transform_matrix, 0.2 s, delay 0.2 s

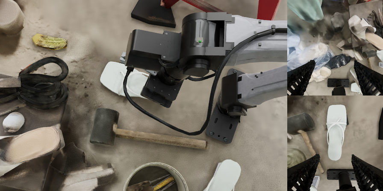R 189 -179 123, 20 0 -98, -1 -100 0, 79. L 268 273 313, 48 0 -88, 1 -100 1, 94. Camera 148 27 761, 9 -24 -97, -92 -40 1
right matrix: 0.981 -0.008 0.195 0.189 -0.007 -1.000 -0.001 -0.179 0.195 0.000 -0.981 0.123; gripper: 0.079
left matrix: 0.877 0.014 0.480 0.268 0.016 -1.000 -0.001 0.273 0.480 0.008 -0.877 0.313; gripper: 0.094

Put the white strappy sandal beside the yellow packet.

right matrix: 0.977 -0.031 0.211 0.188 -0.029 -0.999 -0.013 -0.180 0.212 0.007 -0.977 0.105; gripper: 0.078
